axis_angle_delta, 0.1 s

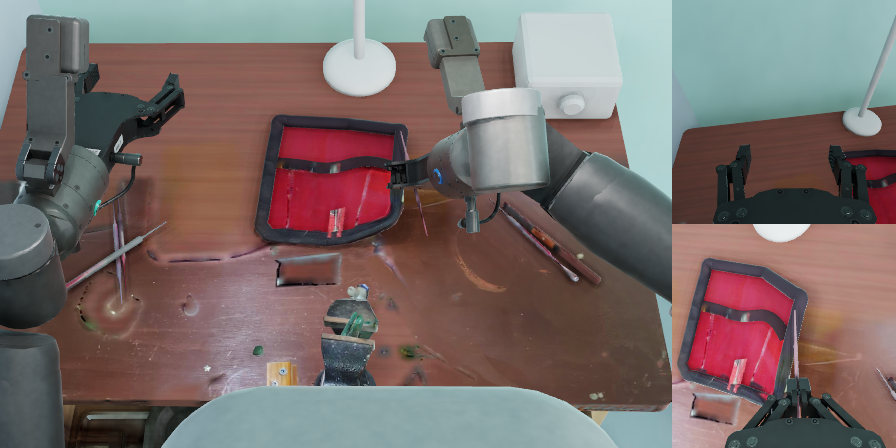R 546 -41 79, 47 21 -85, 18 -97 -14, 3. L 570 233 206, 95 -12 -29, -14 -99 -3, 72. Camera -1 4 857, 53 4 -84, 3 -100 -3

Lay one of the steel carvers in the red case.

right position: 2.3 5.6 -0.3; rotation: 0.56 0.11 -0.82 8.0; gripper: 0.0
